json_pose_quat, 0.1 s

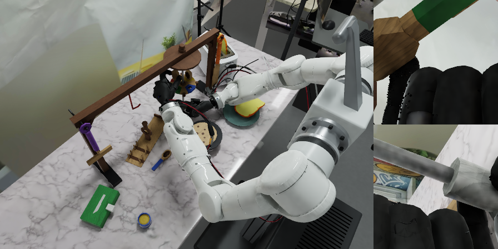R 577 -103 50, 87 11 -48, 5 -99 -13, 20, tips 23 -138 206, 32 -151 190, 12 -122 113, 25 -126 115, 25 -115 98. L 580 -56 285, 1 -98 18, 100 0 -5, 28, tips -14 147 191, -3 175 195, -8 130 109, -4 126 98, 9 126 85. Camera 41 551 1052, 36 -46 -81, -79 -61 0
{"right": {"position": [0.577, -0.103, 0.050], "rotation": [0.070, -0.861, 0.013, -0.504], "gripper": 0.020, "thumb": [0.023, -0.138, 0.206], "index": [0.032, -0.151, 0.190], "middle": [0.012, -0.122, 0.113], "ring": [0.025, -0.126, 0.115], "little": [0.025, -0.115, 0.098]}, "left": {"position": [0.580, -0.056, 0.285], "rotation": [0.530, 0.440, 0.467, -0.555], "gripper": 0.028, "thumb": [-0.014, 0.147, 0.191], "index": [-0.003, 0.175, 0.195], "middle": [-0.008, 0.130, 0.109], "ring": [-0.004, 0.126, 0.098], "little": [0.009, 0.126, 0.085]}}

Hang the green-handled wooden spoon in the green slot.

{"right": {"rotation": [0.070, -0.861, 0.012, -0.504], "gripper": 0.000, "thumb": [0.022, -0.138, 0.206]}, "left": {"position": [0.579, -0.056, 0.277], "rotation": [0.529, 0.444, 0.467, -0.553], "gripper": 0.000, "index": [-0.004, 0.175, 0.195]}}
